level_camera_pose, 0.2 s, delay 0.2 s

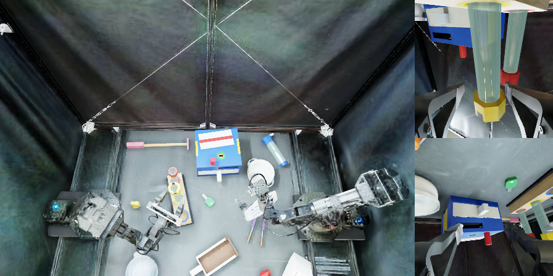R 163 1082 276, -51 67 55, -81 -15 -56, 61. L -105 1085 292, 46 -9 88, -89 0 46, 57. Camera 1228, 1 90 44, 100 -2 0
R541770319449567555419485444061 L474771323546491588411500546057

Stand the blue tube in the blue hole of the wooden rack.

R547768328458577547416487447061 L467768312544493590410503544058
